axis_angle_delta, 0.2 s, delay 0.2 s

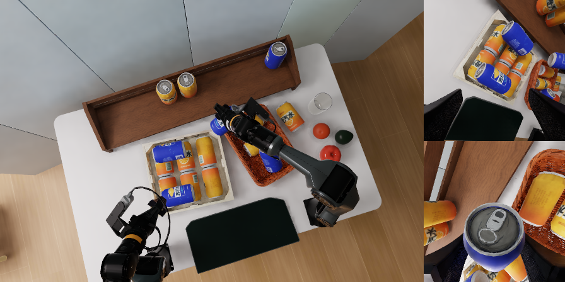R 390 -78 172, 41 6 -91, -76 -54 -37, 66. L 163 237 247, 38 -32 -87, 47 -74 48, 93. Camera 187 45 1152, 14 -4 -99, -28 -96 0

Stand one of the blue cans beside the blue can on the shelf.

right position: 10.7 -9.4 1.1; rotation: -0.84 -0.51 0.20 30.2; gripper: 2.5
left position: 2.5 -3.2 -3.8; rotation: -0.10 0.68 0.73 39.3; gripper: 9.2
